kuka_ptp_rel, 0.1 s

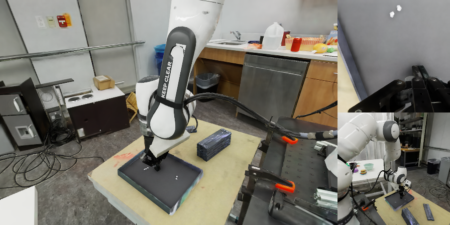R joints 13 50 0 -119 -2 169 31, 521 132 -94, 0 0 -100, 26 97 0, 5. Camera 180 489 398, 54 -70 -47, -81 -59 -4

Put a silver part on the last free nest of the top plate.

PTP_REL {A1 -0.20, A2 -2.29, A3 0.06, A4 -1.53, A5 -0.01, A6 -0.81, A7 -0.14}
GRIP(0.0)
